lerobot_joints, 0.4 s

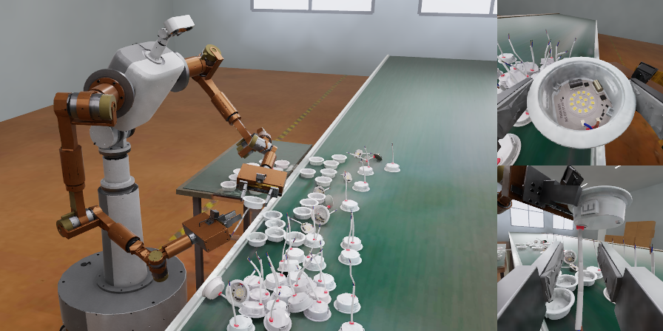R joints 124 -99 -50 -85 103 78 -107, 423 -263 148, 59 77 24, 79 -61 4, 26. L joints 4 93 -35 -69 -68 27 21, 474 -220 195, 10 -96 -26, -98 -14 13, 71. Camera 991 -1671 874, -33 88 -34, 94 35 0
{"right_j1.pos": 123.9, "right_j2.pos": -99.1, "right_j3.pos": -50.0, "right_j4.pos": -84.8, "right_j5.pos": 103.3, "right_j6.pos": 77.9, "right_j7.pos": -107.0, "right_grip.pos": 31, "left_j1.pos": 4.3, "left_j2.pos": 93.2, "left_j3.pos": -34.7, "left_j4.pos": -69.0, "left_j5.pos": -68.0, "left_j6.pos": 27.5, "left_j7.pos": 21.1, "left_grip.pos": 85}

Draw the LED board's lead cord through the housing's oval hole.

{"right_j1.pos": 124.5, "right_j2.pos": -98.4, "right_j3.pos": -53.6, "right_j4.pos": -84.6, "right_j5.pos": 104.1, "right_j6.pos": 74.3, "right_j7.pos": -107.3, "right_grip.pos": 30, "left_j1.pos": 5.1, "left_j2.pos": 93.2, "left_j3.pos": -36.6, "left_j4.pos": -68.2, "left_j5.pos": -76.0, "left_j6.pos": 26.4, "left_j7.pos": 25.7, "left_grip.pos": 82}
